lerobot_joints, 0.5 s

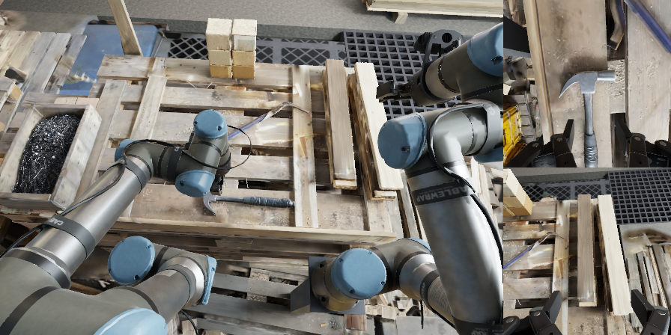R joints -74 -54 -111 -79 82 16, 370 -351 438, 49 -2 -87, -3 -100 0, 87. L joints -100 -69 -138 -63 89 -97, 269 95 128, 1 1 -100, 100 -6 1, 56. Camera -141 -6 988, 48 0 -88, 5 -100 2
{"right_j1.pos": -73.7, "right_j2.pos": -53.6, "right_j3.pos": -110.8, "right_j4.pos": -78.9, "right_j5.pos": 82.4, "right_j6.pos": 15.7, "right_grip.pos": 100, "left_j1.pos": -100.2, "left_j2.pos": -69.1, "left_j3.pos": -138.5, "left_j4.pos": -62.6, "left_j5.pos": 89.1, "left_j6.pos": -96.8, "left_grip.pos": 63}

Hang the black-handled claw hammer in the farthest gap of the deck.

{"right_j1.pos": -73.7, "right_j2.pos": -53.6, "right_j3.pos": -110.8, "right_j4.pos": -78.9, "right_j5.pos": 82.4, "right_j6.pos": 15.7, "right_grip.pos": 100, "left_j1.pos": -100.7, "left_j2.pos": -70.1, "left_j3.pos": -139.0, "left_j4.pos": -61.5, "left_j5.pos": 88.2, "left_j6.pos": -99.4, "left_grip.pos": 63}
